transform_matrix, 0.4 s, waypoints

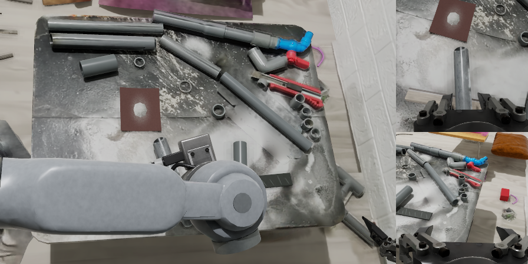R 295 -328 121, 78 22 -59, 27 -96 -1, 97. L 385 24 51, 36 0 -93, 25 -96 10, 39. Camera 156 193 863, 35 -24 -90, -10 -97 22
right matrix: 0.567 0.266 0.779 0.295 0.151 -0.964 0.220 -0.328 0.810 -0.007 -0.587 0.121; gripper: 0.097
left matrix: 0.900 0.248 0.357 0.385 0.267 -0.964 -0.004 0.024 0.344 0.099 -0.934 0.051; gripper: 0.039

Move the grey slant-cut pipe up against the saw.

left matrix: 0.903 0.253 0.346 0.396 0.269 -0.963 0.002 0.027 0.334 0.091 -0.938 0.020; gripper: 0.032
